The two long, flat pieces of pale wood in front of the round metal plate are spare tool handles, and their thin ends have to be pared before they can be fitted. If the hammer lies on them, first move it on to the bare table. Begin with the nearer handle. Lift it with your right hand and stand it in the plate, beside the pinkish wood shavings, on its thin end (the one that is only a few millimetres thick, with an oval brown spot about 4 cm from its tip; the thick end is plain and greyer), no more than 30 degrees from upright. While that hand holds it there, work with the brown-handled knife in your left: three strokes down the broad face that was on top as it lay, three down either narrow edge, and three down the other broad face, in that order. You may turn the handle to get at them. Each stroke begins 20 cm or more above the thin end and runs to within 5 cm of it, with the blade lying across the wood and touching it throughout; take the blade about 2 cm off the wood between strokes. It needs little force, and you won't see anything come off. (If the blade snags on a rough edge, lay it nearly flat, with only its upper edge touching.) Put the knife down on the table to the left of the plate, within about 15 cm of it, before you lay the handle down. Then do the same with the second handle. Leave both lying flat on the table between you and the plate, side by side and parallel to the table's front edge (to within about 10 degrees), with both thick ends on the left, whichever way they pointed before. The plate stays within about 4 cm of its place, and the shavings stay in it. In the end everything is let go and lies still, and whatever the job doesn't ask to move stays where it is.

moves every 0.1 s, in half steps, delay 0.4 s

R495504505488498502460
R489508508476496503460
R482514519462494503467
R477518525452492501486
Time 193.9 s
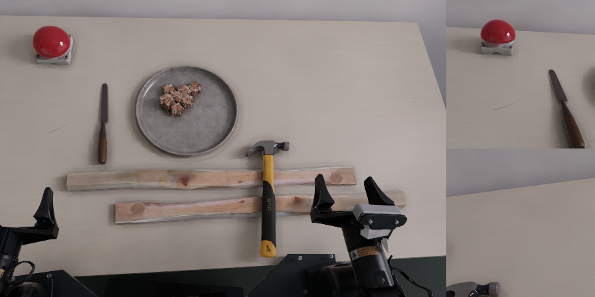C567 R575665307494523597599515503099 L424667298498527596600493504099

R470528532445492498500
R467534537443494496500
R457542538443496496500
R451546539444498492500
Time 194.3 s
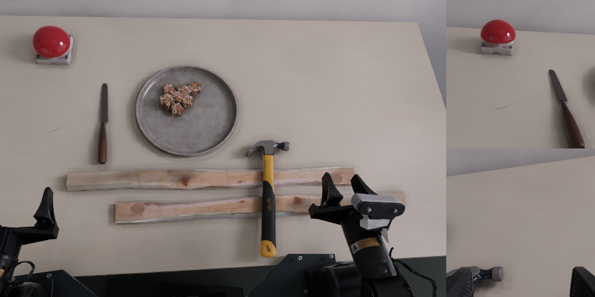C567 R573668309491540591599516503052 L424667298498527596600493504099

R442550536444500490500
R434554535446502487500
R423560529445504483500
R416564524447506481500
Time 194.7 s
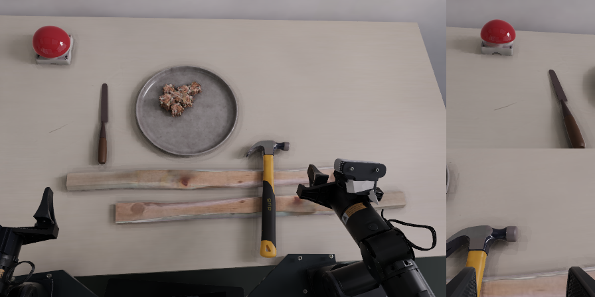C567 R566674315487568572599517501052 L424667298498527596600493504099

R429568514457508482500
R446572505467508482500
R471550498480506489500
R490526497491504493500
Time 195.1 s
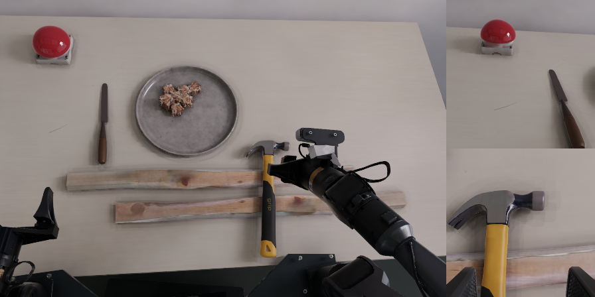C567 R553684321494588546600509496052 L424667298498527596600493504099

R502506500
hold
R504502501
R504502501
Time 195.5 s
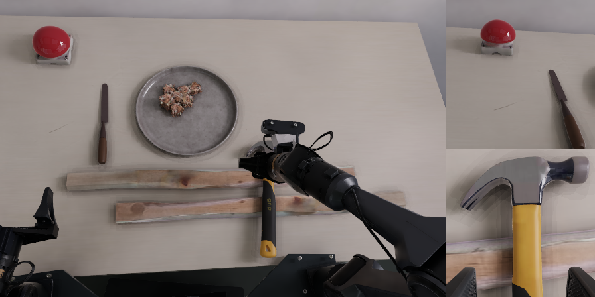C567 R546693321501594534600502492052 L424667298498527596600493504099

hold
hold
hold
hold
R504534499
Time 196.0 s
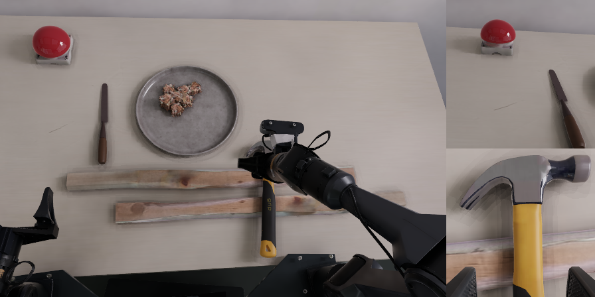C567 R546693321501594534600502492052 L424667298498527596600493504099

R508568499
R510584497500498500500
R506580497
R502556502
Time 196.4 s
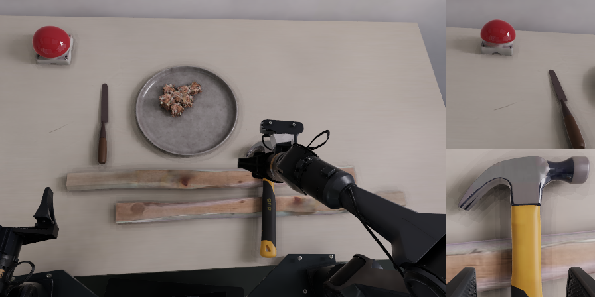C567 R546694321502594533600500492052 L424667298498527596600493504099

R500540502
R500522500
R500512498
R501506496
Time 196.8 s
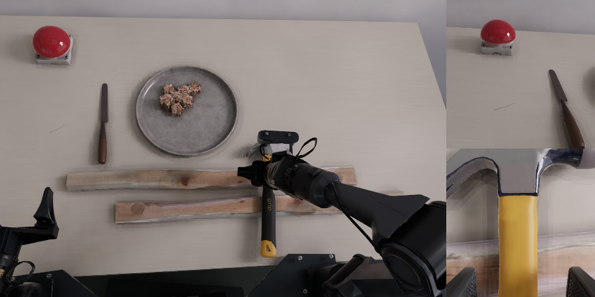C567 R548707321504594533600499493052 L424667298498527596600493504099

R501506496
R501506496
R501506496
R503504495
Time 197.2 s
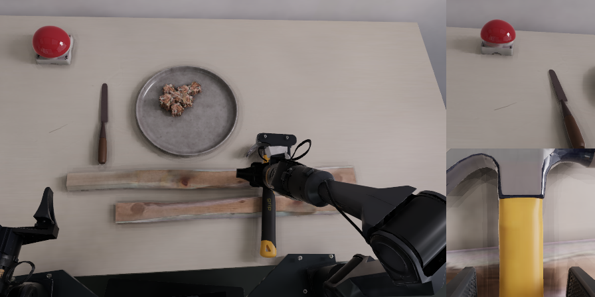C567 R547708321503594534600499494052 L424667298498527596600493504099

R502502498
hold
hold
R502500498498500500460
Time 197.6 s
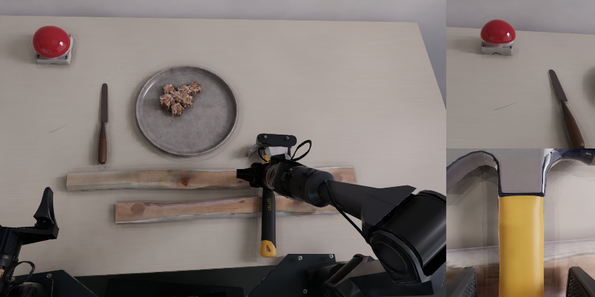C567 R547709321502594534600500493052 L424667298498527596600493504099

R502500498498500498460
R502500498498500498463
R500500498500502500475
R500500498500502500475
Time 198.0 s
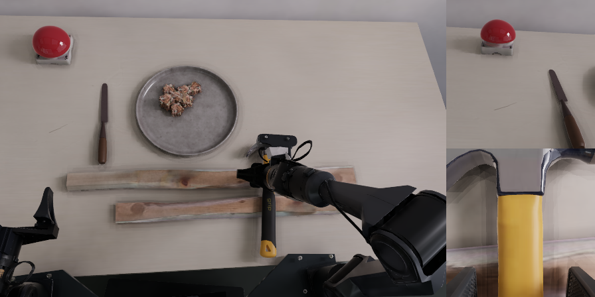C567 R547709321502594534600500493037 L424667298498527596600493504099

R500500498500502500475
R500484498
R500470498
R507436521501502496490
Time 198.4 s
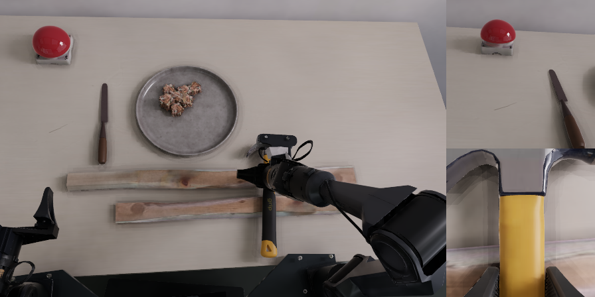C567 R547709321502594534600500494026 L424667298498527596600493504099

R509404551505500493490
R514404587505496491490
R525418604503492492490
R536450614499488490490
R543474619495484491490
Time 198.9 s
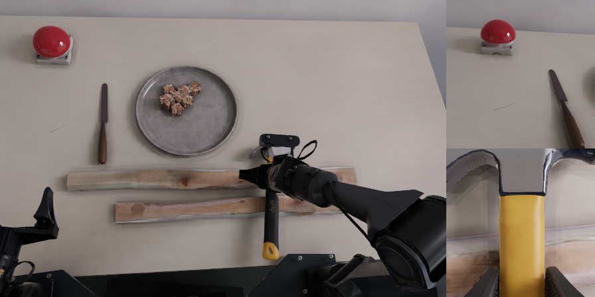C567 R549704322506595531600497492026 L424667298498527596600493504099

R545492623495482495490
R546496625497480496490
R544498627500480500490
R542494629503478504490
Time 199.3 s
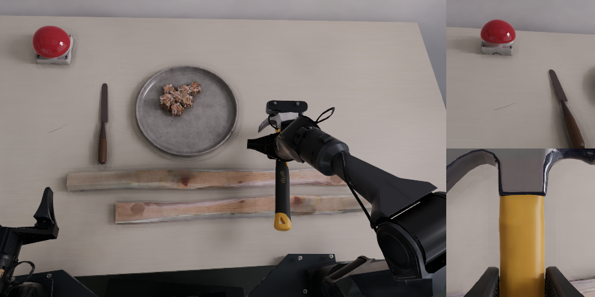C567 R556697340510596526599491497026 L424667298498527596600493504099

R543488631507478507490
R541482632509476509490
R540472630516476512490
R540462630518476514490
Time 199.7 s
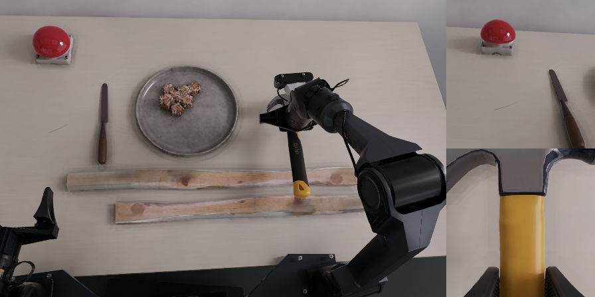C567 R563701356508597522599491506026 L424667298498527596600493504099

R544458627524476515490
R548458627530476516490
R542484597528482512490
R534506572525488507490
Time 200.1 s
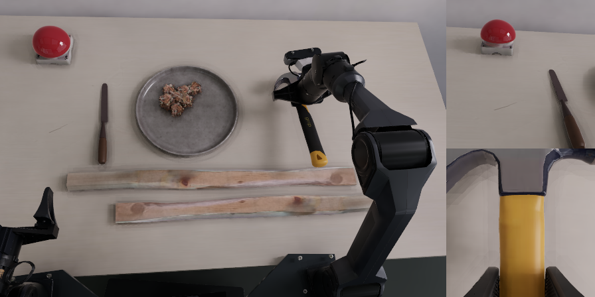C567 R571703377497597524598498519026 L424667298498527596600493504099

R519510548521494503490
R509502539518496499490
R503480534518498499490
R502466532516500500490
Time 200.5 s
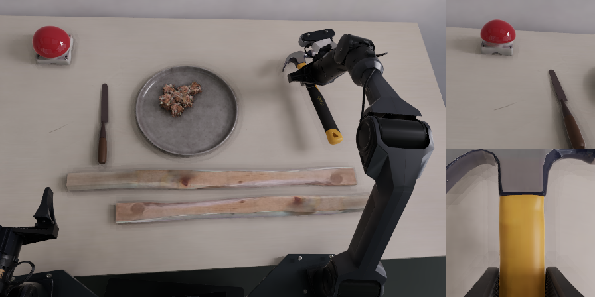C567 R577706388488595530596504527026 L424667298498527596600493504099

R502462530516502500490
R502460528516502498490
R502460528516500498490
R504460530516502498490
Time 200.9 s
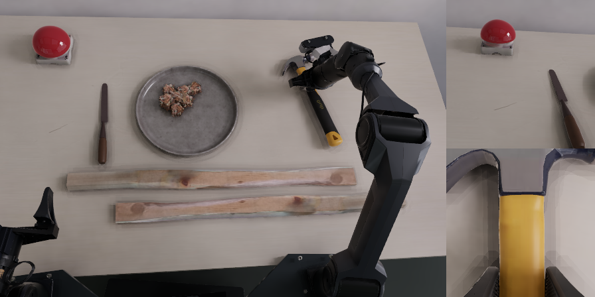C567 R577711389486594531595505529026 L424667298498527596600493504099

R504464526514502498490
R503466520512500498490
R502474516508500499490
R501484510
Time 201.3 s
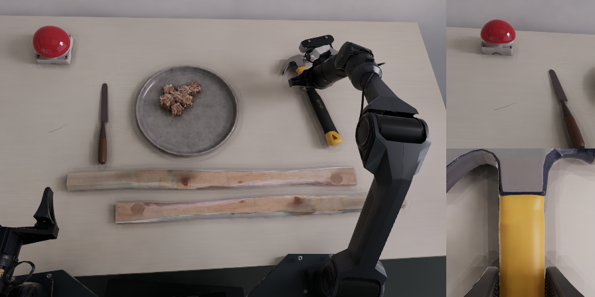C567 R578710390486593533596504529026 L424667298498527596600493504099

R501494504
hold
R499504496
R499504496
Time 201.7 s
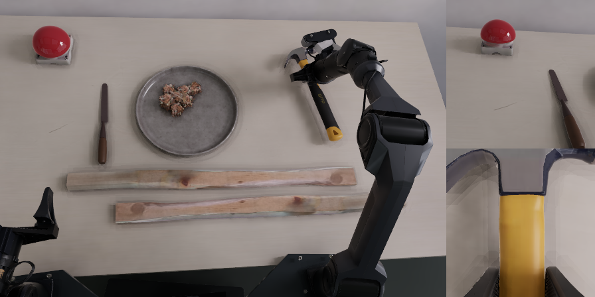C567 R578706393487592537596502529026 L424667298498527596600493504099

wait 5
R500514498
R500528498
R500534500
R500538500
R500536500
R498530500
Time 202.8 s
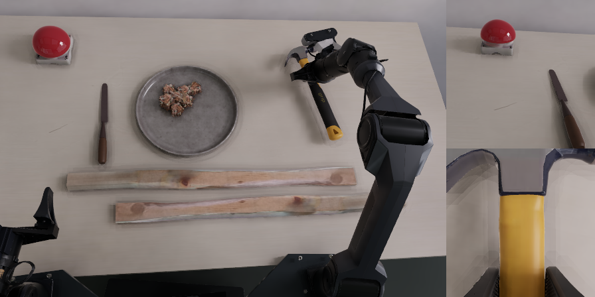C567 R578707392487592537596502529026 L424667298498527596600493504099

R498520500500500502527
R498514500500500502527
R498512500500500502522
R497520492
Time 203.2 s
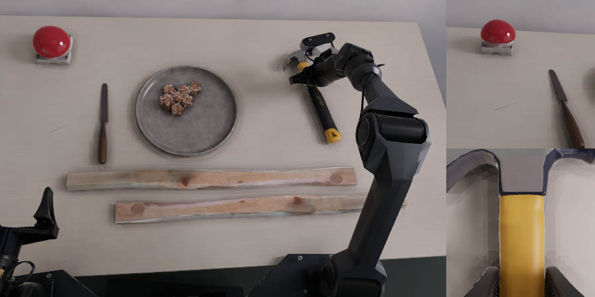C567 R578711392488592537596501529028 L424667298498527596600493504099

R496526488492498501500
R496528486492498501500
R496526488492498501500
R496508488492500501500
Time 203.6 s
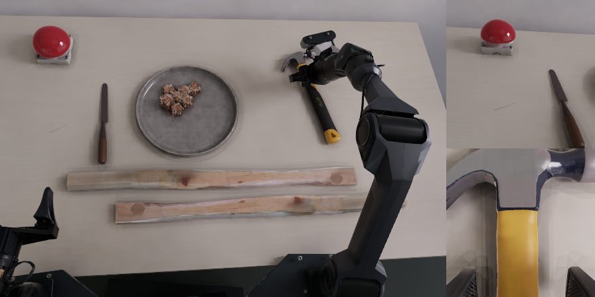C567 R578709394488591541596500529052 L424667298498527596600493504099

R499486490494500501500
R499452492
R499422496
R501422482495514505514 L522492513493510495460
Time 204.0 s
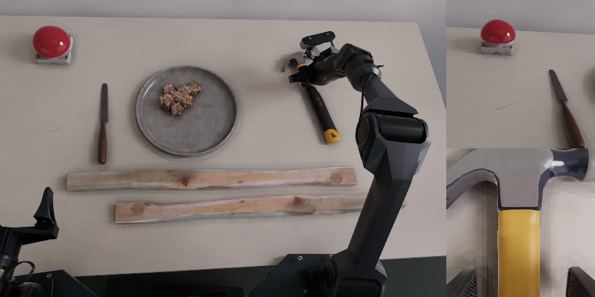C567 R578711393487591539596501529052 L424667298498527596600493504099

R505438463487528508514 L542484528486520490460
R503466437480542513507 L548480538484522488460
R503486417474550516500 L544474542486518488480
R501498405472556514500 L532486542487512492493
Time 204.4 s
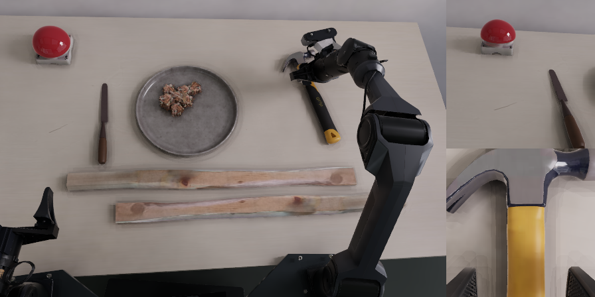C567 R577702392486591538596503528058 L425668298498529596600493504085

R498498401472558514500 L526496543485508494500
R494496396473560512500 L520506544485506494500
R489494392475560512500 L516512544483502494500
R486492389477560509500 L523528535477504495500
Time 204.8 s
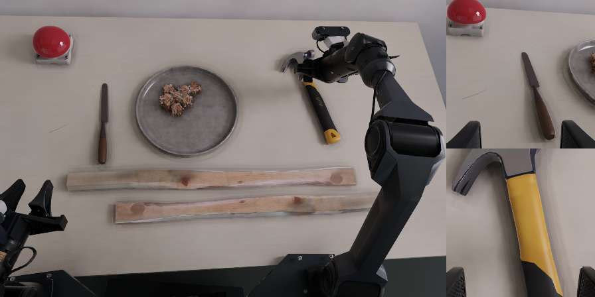C567 R578698382487594531599513501065 L432667303511540591599486494045

R486492387477560507500 L530540528471508496500
R485490381477560507500 L517522548486500500500
R485490377477560505500 L496496573505488503500
R482492373478560505500 L508506574503490504500
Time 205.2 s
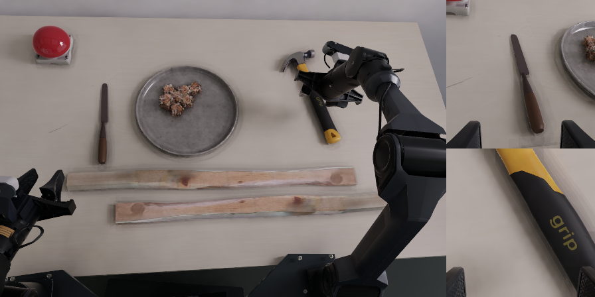C567 R576696363489597522590519461065 L435673309515553583598483493045

R482492371478560505500 L530530558488498502500
R482494369478562505500 L539544549482498502500
R483494367478562503500 L537542551484496504500
R486498369480562503500 L528536557491490509500
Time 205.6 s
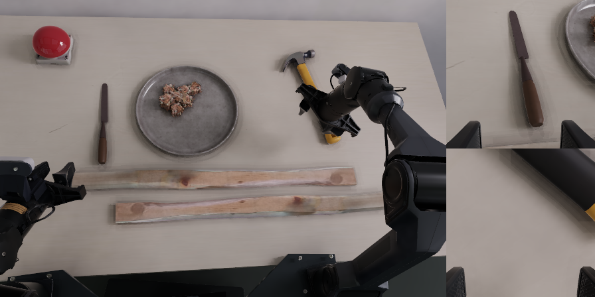C567 R572694345491598515571517431065 L437677318512559580599484496045

R486502369480562503500 L522536559493486511500
R486510373478562503500 L520536558496484515500
R487514375477562505500 L520540556494484515500
R489524394480552505500 L518542544496486513500
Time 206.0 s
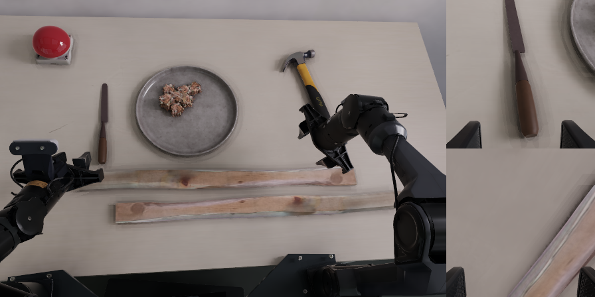C567 R569692327491599510546513412065 L443685324510567573599486499045

R492534414482544504500 L515546532495488509500
R495526446488526502500 L509530519499492506500
R496514474494512501500 L506512513
R499504492 L503498510
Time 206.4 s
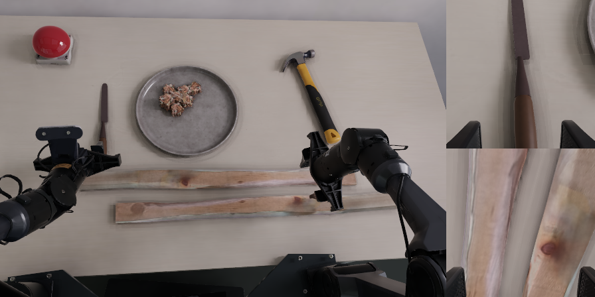C567 R566693309491600503514505401065 L446693332499571571600494508045

R499502496 L503496508
R499504494 L503496506
R501504494 L503496506
R501504494 L503496506
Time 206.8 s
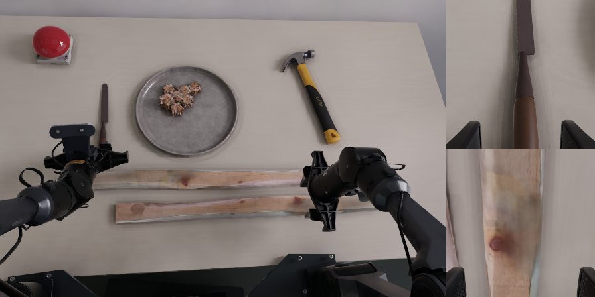C567 R566696303490599499503500400065 L446697334495572569600498510045

R501502496 L503498504
hold
hold
hold
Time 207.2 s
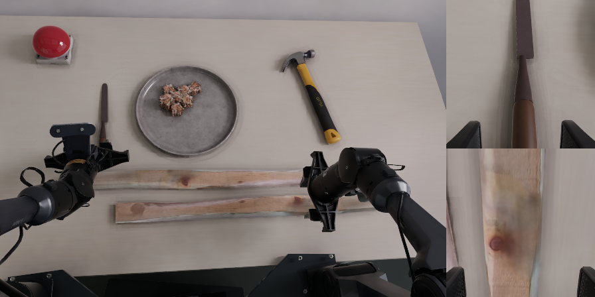C567 R566697302490599499504499400065 L446697335494571570599498510045

hold
R511532505 L503530504492502501500
R524564511500496498500 L505560507482502502500
R526580513 L507574507482504502500
R522578511500494500500 L507574505484504502500
R513556508 L504556501490504501500
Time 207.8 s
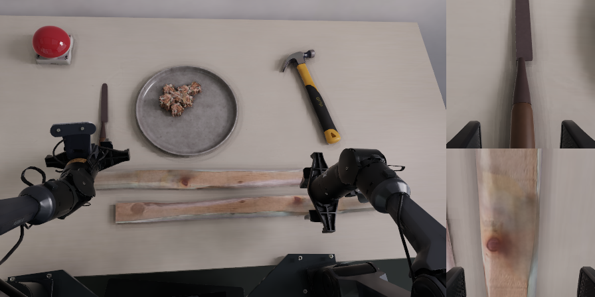C567 R566697302490599499503500400065 L447698335494572570599498511045

R507540505 L502538502
R502522502 L498518502
R502512500 L497504505
R502508498 L496500503
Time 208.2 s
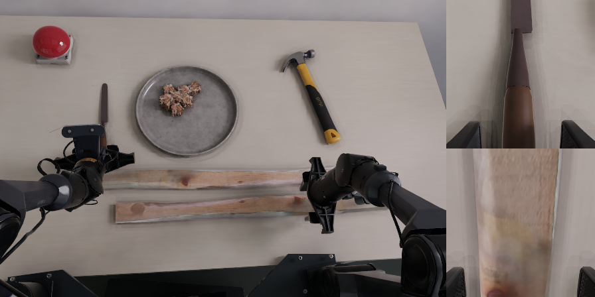C567 R569709303491600499506500400065 L448710335494578562600500510045

R502506498 L496500503
R501506496 L496500503
R501506496 L496500501
R502504498 L496500501
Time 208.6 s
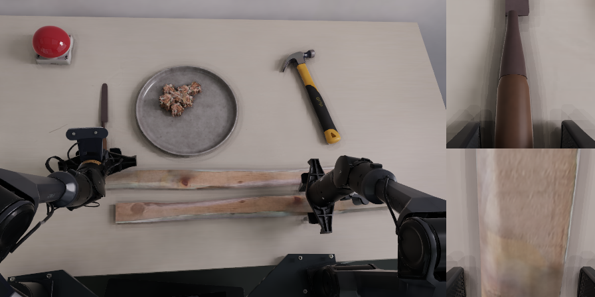C567 R569712304490600500506500400065 L448712335494578562600500509045

hold
hold
hold
hold
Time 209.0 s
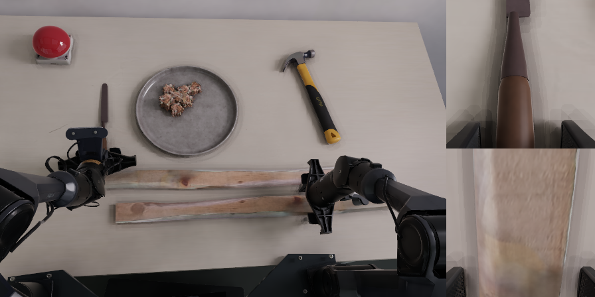C567 R570712304490600499506499400065 L448712336494578562600500509045

R500500500500500500460 L500500500500500500460
R500500500500500500460 L500500498500500500460
R500500500500500500460 L500500500500500500469
R500500500500500500460 L500500498500500500480
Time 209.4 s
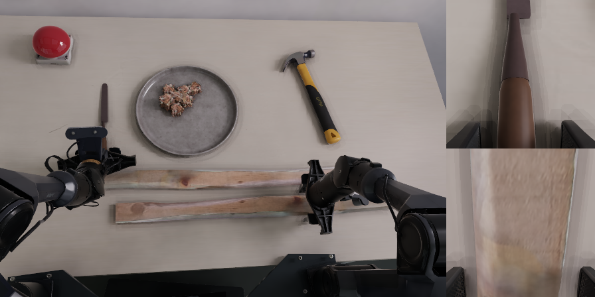C567 R570712303490600499506499400065 L448712336494578562600500509045

R500500500498500500460 L500500500500500500480
R500500500500500500460 L500500500500500500480
R500484500 L500484498
R498470502 L498470498
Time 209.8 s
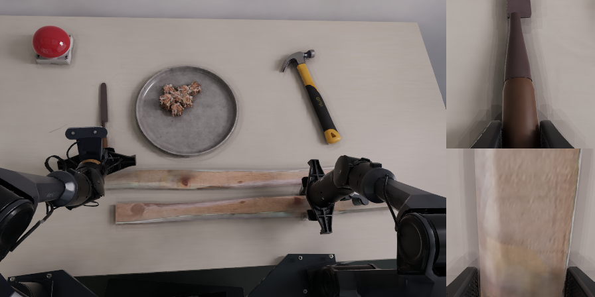C567 R570712304490600499506499400050 L448712336494578562600500509021

R498434527508496499490 L500448502504502501490
R497402553518490496490 L505432505506504503490
R498386575529482492490 L513418506513510506490
R499384581535478489490 L523408505519516505490
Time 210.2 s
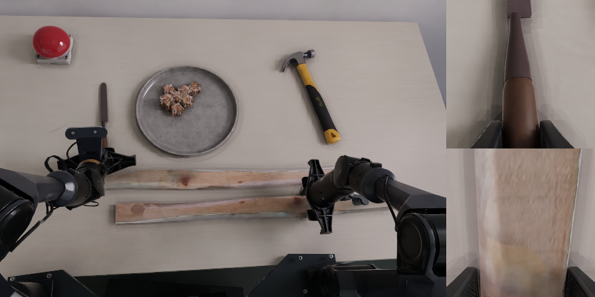C567 R570712303490599499506499400050 L448711336494578562600501509021

R499386577537476489490 L530402500523522507490
R496384575539476487490 L532398496527526508490
R492382572539476487490 L522406485526524511490
R488380570540474484490 L515412478526522511490
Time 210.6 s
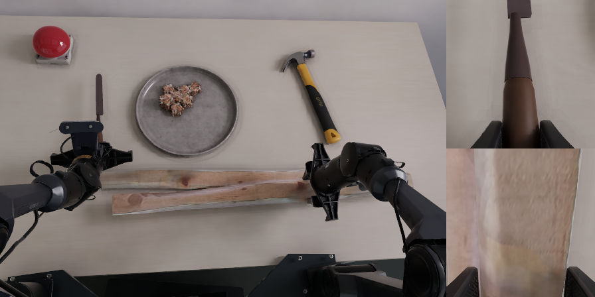C567 R569695315492599512514513402050 L449698336494573568600503505021

R485378567540474484490 L508420471524522511490
R483374563542474484490 L503428467522520513490
R480370559542472484490 L499436466522518513490
R476366556544472484490 L495442464520516513490
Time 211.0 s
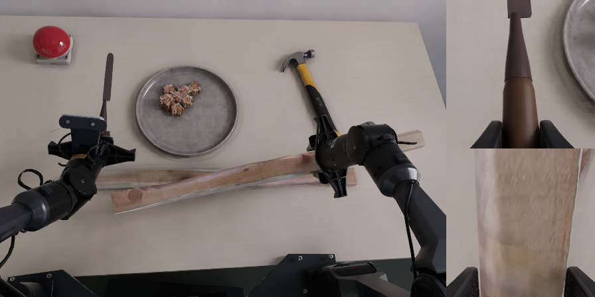C567 R567679325496596528528528408050 L452683335501562578599508492021

R473364552544472484490 L491448463520516513490
R468362549544472484490 L489452461518516514490
R466360545544472484490 L489456461518516516490
R463360541546470483490 L489458461518516516490
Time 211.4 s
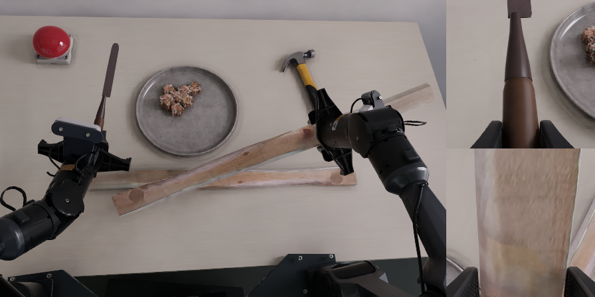C567 R563663335497589545543542420050 L452673330505553585597517484021

R461358536546470483490 L491460463518516516490
R456356532546470483490 L491462463518516514490
R452356529546470485490 L495462462518518514490
R449358525546470483490 L497460464520520513490
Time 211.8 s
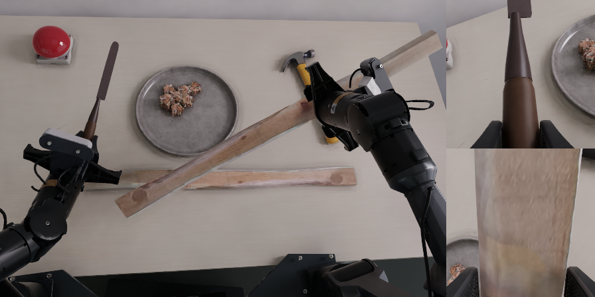C567 R557646342496580560558551436050 L450666324509544589594526478021

R445364524546470483490 L503458463522520513490
R443366522546470481490 L505458465522522513490
R438368519546470481490 L509456464524522511490
R432366516546470481490 L511456464524522511490
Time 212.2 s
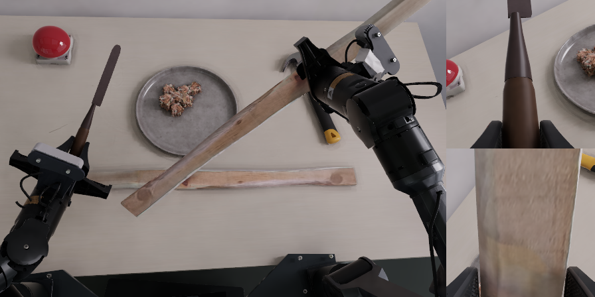C567 R549628346491567574571556458050 L449659318515535592589536472021

R427370512546470481490 L515454466526524511490
R424372509548470481490 L516454468525524509490
R420378505548470481490 L518456467523522509490
R415380502548470481490 L522456469523524509490
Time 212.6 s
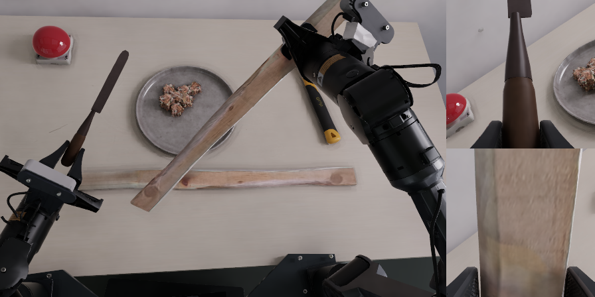C567 R540615349485557581581554477050 L450653313523525594583545467021

R411384498548470481490 L524462470524522511490
R410388494550470481490 L523466475521520509490
R408396491550470479490 L527472478518520512490
R405400487550470479490 L526476482516516514490
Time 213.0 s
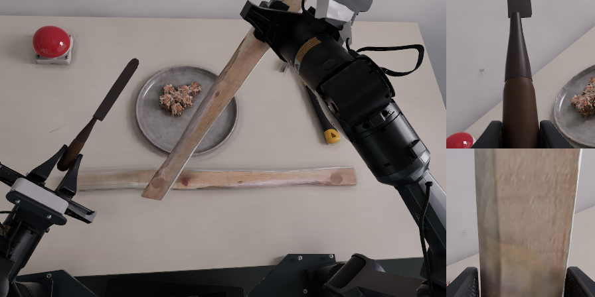C567 R526603351478545587589546499050 L453645308534513593577553464021

R403410483548472479490 L531486488513516518490
R402416479548472479490 L531492494511512519490
R402426475547474477490 L531504504505508522490
R401432473549474477490 L534514511502504526490
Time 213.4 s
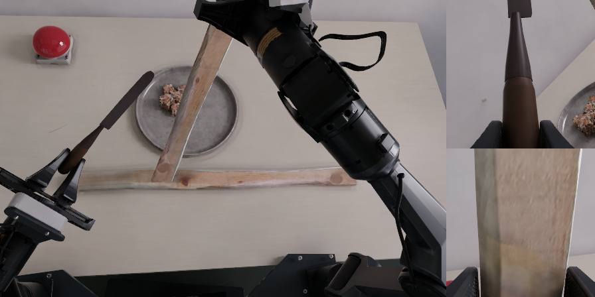C567 R510595351469533589593531521050 L456642305541507591571561464021

R405450471549476477490 L532524524498500529490
R409464468547476477490 L528534530494498531490
R433482471538480485490 L520544542490494530490
R458498472529482492490 L519550548485494526490
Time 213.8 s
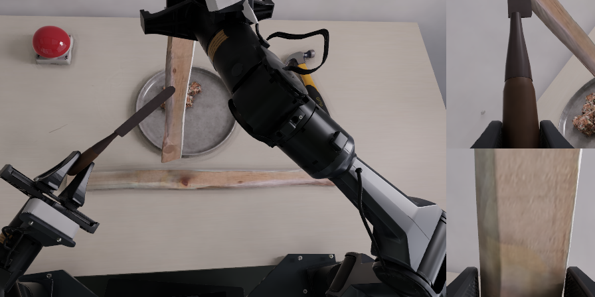C567 R493592350460523589592510538050 L460644305543510590561569463021

R481496478518488501490 L512552557483494523490
R498486482515492506490 L506550560480496517490
R506460483514494510490 L508530539487498510490
R510448482512496511490 L511510519492502503490
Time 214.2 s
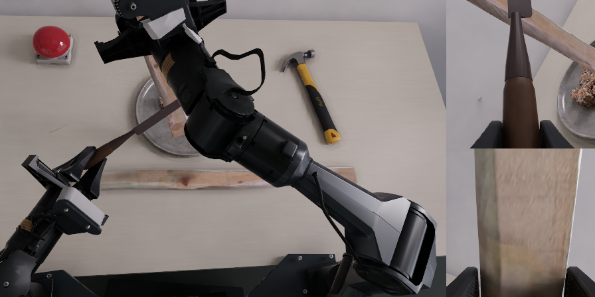C567 R479598347453516587586489549050 L462654313535525591548579460021

R508448483511496509490 L511498507
R508448485511496509490 L508492503
R510450484509496509490 L508494503
R510450484509496509490 L508492503
